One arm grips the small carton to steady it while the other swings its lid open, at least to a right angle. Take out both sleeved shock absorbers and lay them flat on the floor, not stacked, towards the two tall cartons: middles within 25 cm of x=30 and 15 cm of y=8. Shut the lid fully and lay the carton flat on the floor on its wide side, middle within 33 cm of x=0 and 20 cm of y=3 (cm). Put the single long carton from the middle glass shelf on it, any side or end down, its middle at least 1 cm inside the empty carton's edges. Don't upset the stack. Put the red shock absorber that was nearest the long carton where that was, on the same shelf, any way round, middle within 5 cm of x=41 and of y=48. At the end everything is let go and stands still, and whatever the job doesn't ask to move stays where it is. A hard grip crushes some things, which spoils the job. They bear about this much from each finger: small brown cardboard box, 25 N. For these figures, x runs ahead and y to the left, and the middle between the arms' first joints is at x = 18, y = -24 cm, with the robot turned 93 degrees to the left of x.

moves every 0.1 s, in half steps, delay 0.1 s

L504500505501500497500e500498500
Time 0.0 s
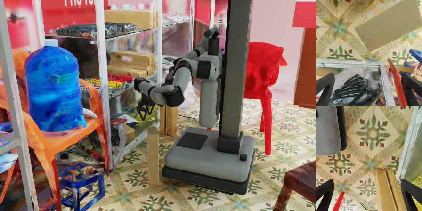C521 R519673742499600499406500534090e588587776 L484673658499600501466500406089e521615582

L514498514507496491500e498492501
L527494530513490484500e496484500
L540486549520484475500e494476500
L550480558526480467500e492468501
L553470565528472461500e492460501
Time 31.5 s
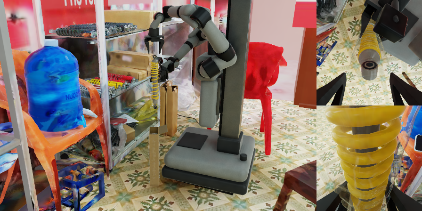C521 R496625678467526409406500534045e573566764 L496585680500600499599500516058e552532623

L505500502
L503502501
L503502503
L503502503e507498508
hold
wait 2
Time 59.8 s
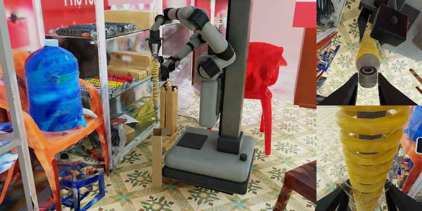C521 R497623677468525409406500533046e576571767 L497588680501600499600499504026e549534618

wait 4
L500500500500500500523
L500500500500500500523
L500500500500500500521
R502488493 L499508496
R501482491 L499508496
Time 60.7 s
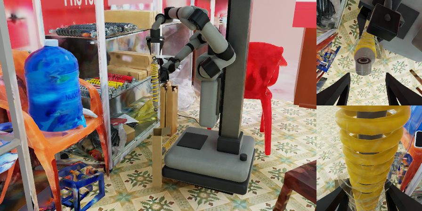C521 R496627678466527410407502536046e576571768 L497587680500600500600500503047e549534618

R501484491 L499508496
R502486493 L497506497
R502492495 L499488498498500501513
R501496497 L500472500498500501513
L498476501498500501508
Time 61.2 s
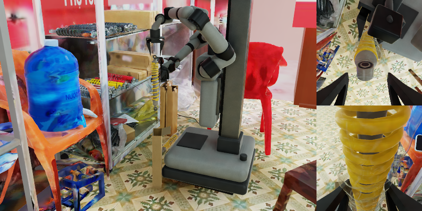C521 R497625677467526409406500535046e576571768 L497586680501600500600499504055e550534618

L499488503
hold
hold
hold
R497516508504500499490e496502501
R488560524514504491490e486514503
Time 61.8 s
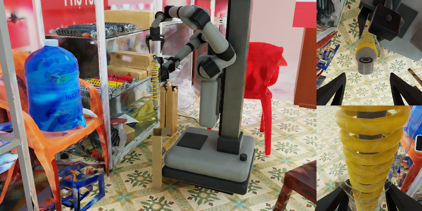C521 R497625677467526409406500534046e575572768 L497584680501600499600499505059e551533619

R481628550527508481490e474532504
R482700582541514472490e462554506
R497754608551516465490e455572506
R526786625561514459490e452586503
R557800639566510455490e452598497
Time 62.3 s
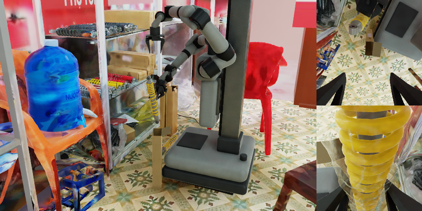C521 R493664695468557425410506543046e568581768 L497584680501600499600499504059e551533619

R548686586542504471490e471564496
R566678588545500472490e473570491
R582702614559496471490e468588484
R570666604548500475490e478572487
R606658616551498470490e488572485
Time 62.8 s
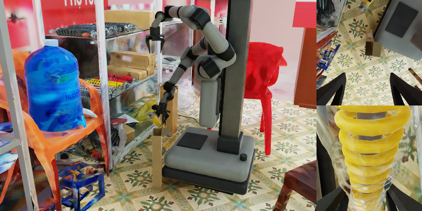C521 R505715722484591461413507550046e559601766 L497584680501600499600499504059e551533619

R609654617558490471490e484584476
R612660637571484473490e482600464
R624628633565486473490e496590467
R608592604553484477490e499574468
R572558575542484486490e498554473
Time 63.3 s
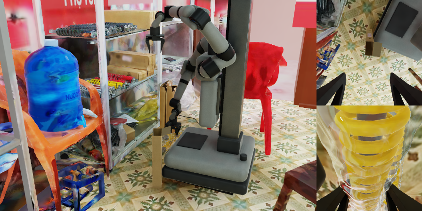C521 R530749752507599507411503546046e557619761 L497584680501600499600499504059e551533619

R534530545528488494490e499534481
R517512523514492497490e501516491
R513504518509496496490
R510500526510496498490
R510498526510496498490
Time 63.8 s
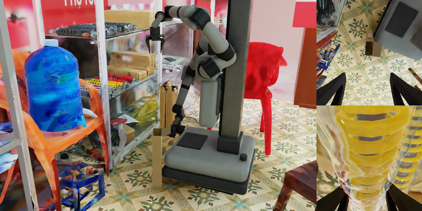C521 R536754756510598519409501542046e557626757 L497584680501600499600499504059e551533619

R510498526508496499490
R512498525508496499490
R507500519506498498490
R508500514
R505500509
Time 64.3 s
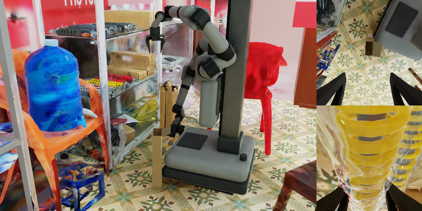C521 R536754758510597522409500541046e557626757 L497584680501600499600499504059e551533619

R504500500
hold
hold
hold
R499520498 L498500501502500499481
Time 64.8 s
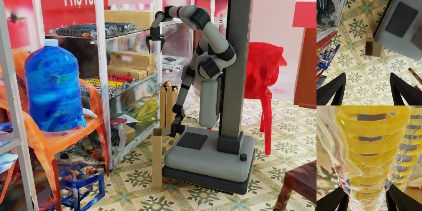C521 R536754759510597522409500541046e557627757 L497584680501600499600499504059e551533619

R499536498 L500500500500500500481
R504542499 L500500500501500502489
R502532489
R495526487 L498500501502500499482e514496508
R493522494 L498500501500500500482e516496509
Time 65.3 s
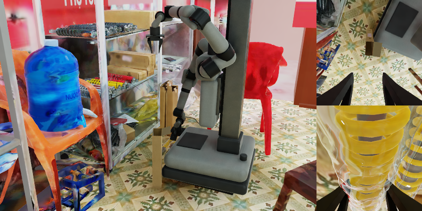C521 R538761759511597523408501540046e557632753 L497584680501600499600499504035e551533619

R497518499 L498498501501500502489
R501516497 L501496504
R499512496
R496510495 L499502498500500500481
R496510495 L500500500500500500481
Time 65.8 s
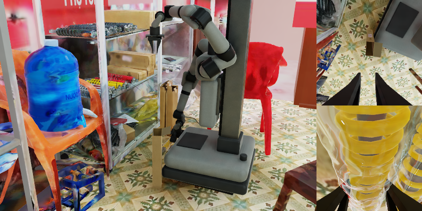C521 R538765760511597523408501540046e556635751 L497584680500600499600500504013e553533620

R499512496 L500502500499500498493e514496508
R498514494 Le514496509
R500510494498502501514
R500504494498502501509 L501496502
R500502494498502501508
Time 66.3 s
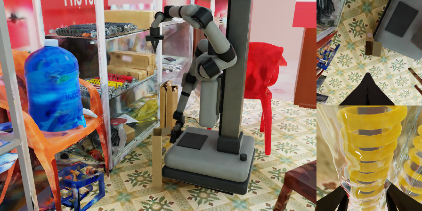C521 R537766760511597524408500540049e556637749 L497584679501600499600499504000e554532621

R500502494
R500502494
R500502496
R500502496
R500502496
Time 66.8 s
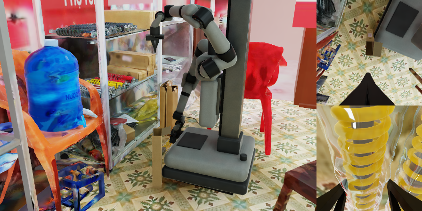C521 R537766760511597523409500540053e556637749 L497584680500600499600500504000e554532621

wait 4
L497504499e497502497
L486510497502502499500e490504491
L470520490504506499500e478508483
L455532483507510497500e467514474
L443542475509512496500e459520464
L434558467509514496500e450528459
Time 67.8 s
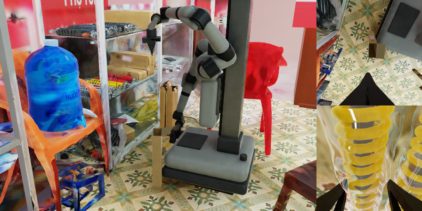C521 R537766760511597523409500540053e556637749 L491588678502600503600498498000e550534618

L426574464512514498500e446534454
L425586460516514496500e444542449
L429600454519514495500e447550445
L435614448522512496500e452556441
L445624446523512498500e459562439
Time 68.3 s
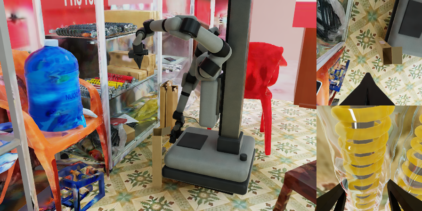C521 R537766760511597523409500540053e556637749 L474607670506599516599496483000e538544606

L458636441524508495500e466566440
L474642437526504494500e475568441
L490642435527502498500e489566442
L510640432527500498500e500562444
L528636429526498496500e510556449
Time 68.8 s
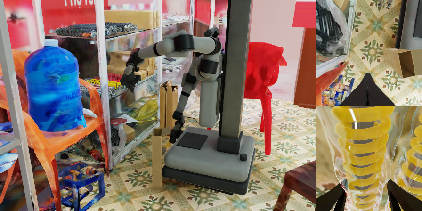C521 R537766760511597523409500540053e556637749 L467639657510592538597500475000e532559592

L547630426526494496500e516550453
L563616429525492497500e525540458
L576600430523490498500e529530465
L586584433520488497500e530520473
L593570436519488495500e531512480
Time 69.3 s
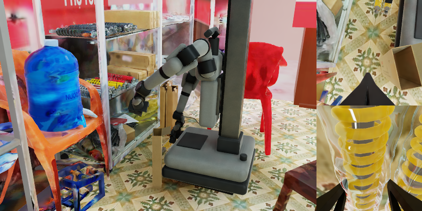C521 R537766760511597523409500540053e556637749 L480666642509580559598504480000e537569582

L596554444518488495500e528504485
L600544447515488494500e526498490
L595528453515488494500e521494494
L585514459512488493500e516490498
L576508464509490495500e513486499
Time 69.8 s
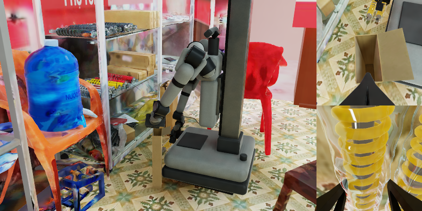C521 R537766760511597523409500540053e556637749 L502676630505569572600502491000e543570579

L564500471507492495500e508486503
L553500477505494496500e505490502
L538498483503494497500e503492503
L522498491e501496502
L514500497e500498500
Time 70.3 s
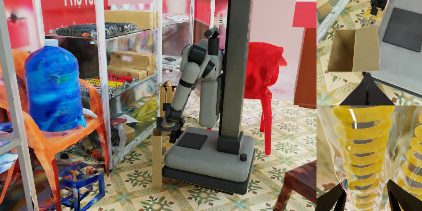C521 R537766760511597523409500540053e556637749 L514676624502564577600499498000e545567579

hold
hold
hold
hold
hold
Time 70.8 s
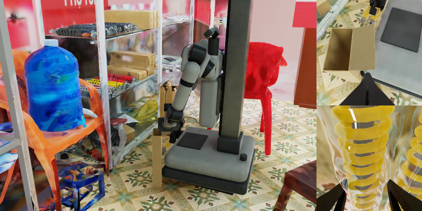C521 R537766760511597523409500540053e556636750 L515676624502564576600499498000e545567580

hold
R499452498
R499406496
R483402479487496505500
R472422472476496511500
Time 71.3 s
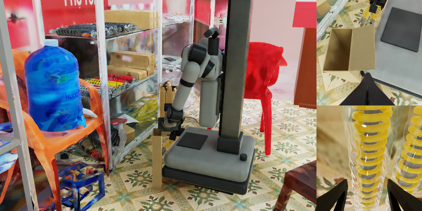C521 R535756754509598519408501540053e557629755 L516676624502564576600499498000e545567580

R478452453469498510500
R483470440469496508500
R490484457478498504500
R490484452475498503500
R484480448472498506500
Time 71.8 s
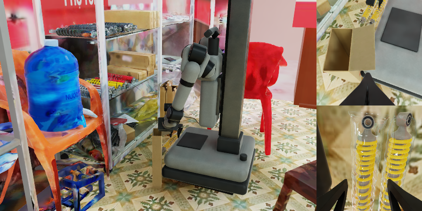C521 R529747742500600496407501537053e558619762 L516676624502564576600499498000e545567580

R483482455477498507500
R484482453476496505500
R484480446472496506500
R484482453476498505500
R486482452478496504500
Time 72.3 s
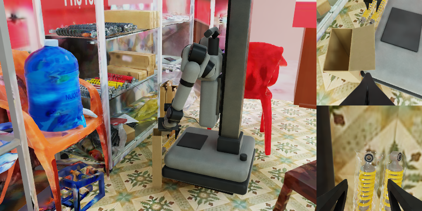C521 R523742729493596474406502534053e560617763 L516676624502564576600499498000e545567580

R487482443474496506500
R487482445474496506500
R491484443476496505500
R492482439474496506500
R490482440476496505500
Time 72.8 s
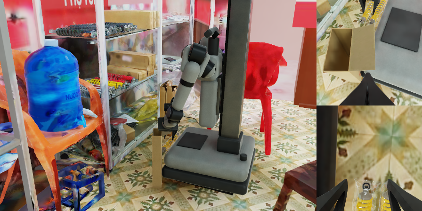C521 R517737716487588454405502532053e560618763 L516676624502564576600499498000e545567580

R490480435476494505508
R491480431474494506508
R487478428472494506505
R490480429474494506506
R491480433476494505506
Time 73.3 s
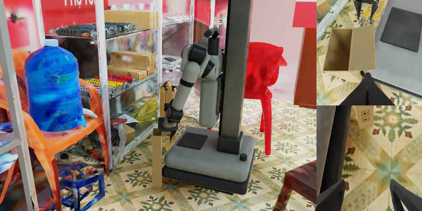C521 R512730700482574435404502529061e560622762 L516676624502564576600499498000e545567580

R491480431476494505500
R496490456485496501500
R498490456485496501507
R492484445481496505507
R488478430477494507500
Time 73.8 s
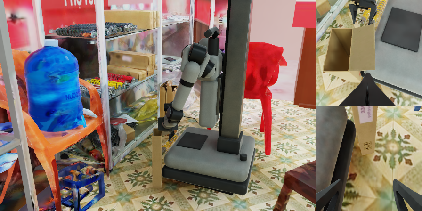C521 R508725687480561424404502527070e559627759 L516676624502564576600499498000e545567580

R496486446484494504500
R498486449484494502506
R494484445481496505506
R491482437479496506500
R498484445484494504500
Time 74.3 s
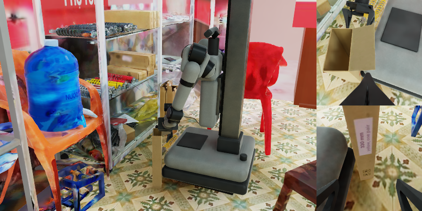C521 R504720673478546414403501525077e558633755 L516676624502564576600499498000e545567580

R499490458488494502507
R497492465488496502507
R500494466490496502505
R504492466492494501500
R503494473492496501500
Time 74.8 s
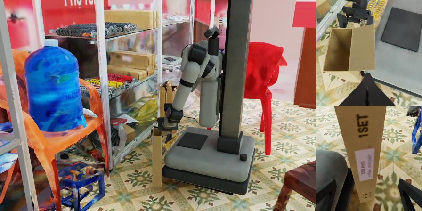C521 R502716663479535409403500523084e557638750 L516676624502564576600499498000e545567580

R502498482494496502500
R507502484
R505500485497496499500
R504500488496498500500
R504500488
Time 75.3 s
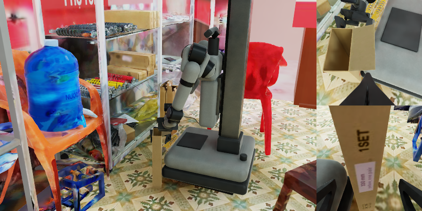C521 R501714659479531407403500522084e556640748 L516676624502564576600499498000e545567580

R506502487497496499500
R505500490
R506502493
R507504497
R507504497
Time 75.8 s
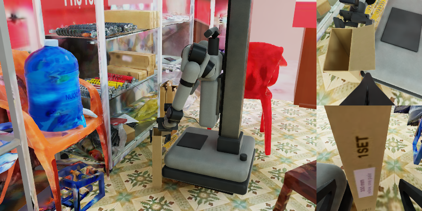C521 R501714658479529407402500522084e556641747 L516676624502564576600499498000e545567580

R507504497
R507504497
R506502498
R504502499
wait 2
R499508481
R495512465
R492508458
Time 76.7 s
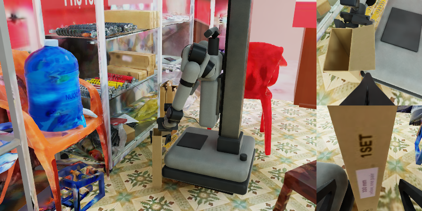C521 R501715655481530406402500520084e556642746 L516676624502564576600499498000e545567580

R489504470
R488506481499504503495
R491508486501504502495
R492506486500502500494
R491500486
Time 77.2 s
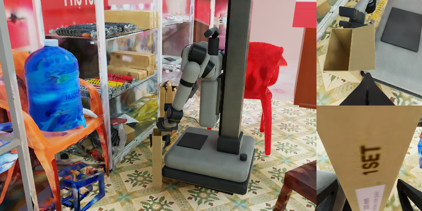C521 R500717649481529406402500520079e555645741 L516676624502564576600499498000e545567580

R492502490
R495504493
R493504494
R493504494
R493502492
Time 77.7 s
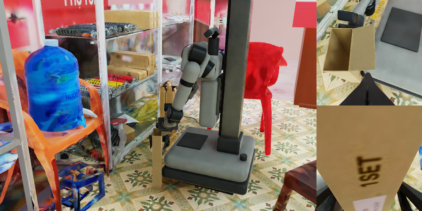C521 R500717646481529406402500520077e554646738 L516676624502564576600499498000e545567580

R494502496500502500495
R496502500500502500495
R494502502500502500494
R494500502500502500494
R494498502500502500494
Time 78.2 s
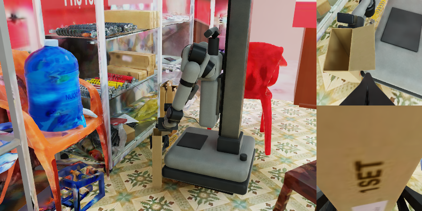C521 R499718645480528406402500520068e554646737 L516676624502564576600499498000e545567580

R496498501500502500494
R496498501500500500494
R497500503500500500494
R496500501500502500494
R500498500500500500494
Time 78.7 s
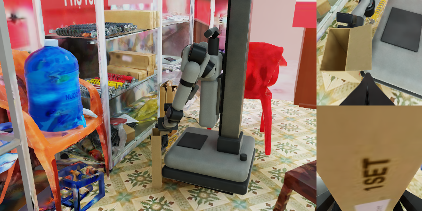C521 R499718645480528406402500521058e554646737 L516676624502564576600499498000e545567580

R500500500500500500495
R501502502500500500495
R500500500500500500507
hold
hold
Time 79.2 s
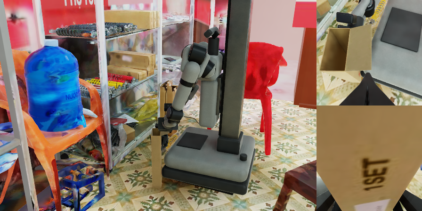C521 R499718645480528406402500521057e554646737 L516676624502564576600499498000e544567579

hold
L497528499502502499500
L496556495
L498574501
L503572507
L503542525
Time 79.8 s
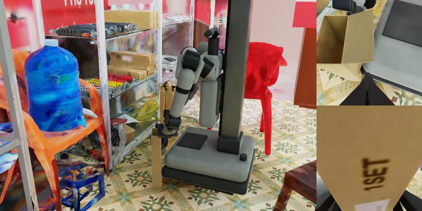C521 R499718645480528406402500521057e554646737 L515686623502565576600499498000e538574579

L504514537
L502498540
L498494533
L499480524
L497462520
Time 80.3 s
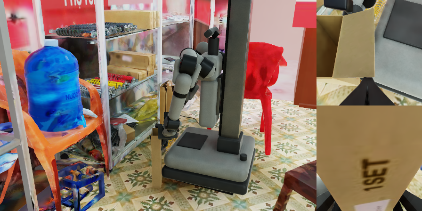C521 R499718646480528406402500521057e554646737 L515689629503565576600499498000e536578578

L487454518
L486460508
L475468501
R501500497500500500507 L469472497
L461478500
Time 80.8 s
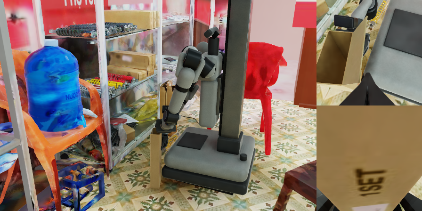C521 R499718646480529406402500521054e554646738 L512681632504564577600499496000e540572579

R502502499500500500507 L460484501
L458494501
L458500501
L461512500
L464518501
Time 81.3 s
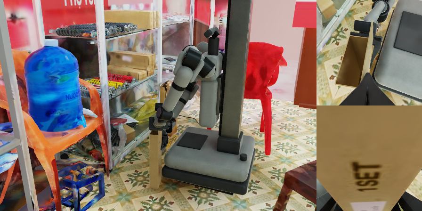C521 R499718646480529406402500521053e554646737 L503678633503564577600500497000e539573579

L470520505
L480520510
L488524509
L491524504
L493524498
